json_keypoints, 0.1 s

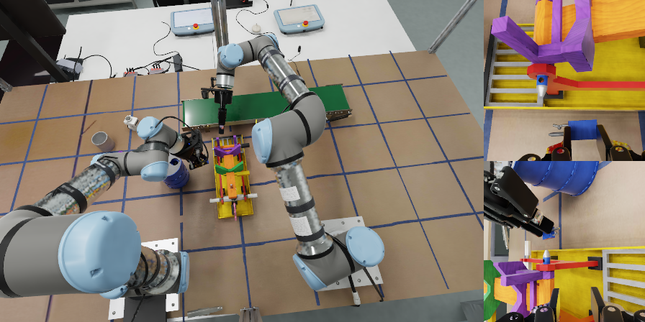R 528 33 128, -79 18 -59, 60 2 -80, 32. L 411 118 104, 2 -42 -91, -100 -5 0, 27. Camera -36 -11 1019, 42 -3 -91, -11 -99 -2
{"right": {"points": [622.4, 11.0, 198.6, 512.3, 32.6, 148.6, 543.8, 33.4, 106.9]}, "left": {"points": [408.5, 169.2, 212.7, 387.9, 117.1, 104.0, 434.8, 119.6, 104.0]}}

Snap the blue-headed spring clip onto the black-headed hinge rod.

{"right": {"points": [622.4, 10.9, 198.6, 512.3, 32.5, 148.6, 543.8, 33.4, 106.9]}, "left": {"points": [416.4, 174.0, 221.2, 409.7, 122.8, 112.4, 429.9, 123.2, 112.8]}}
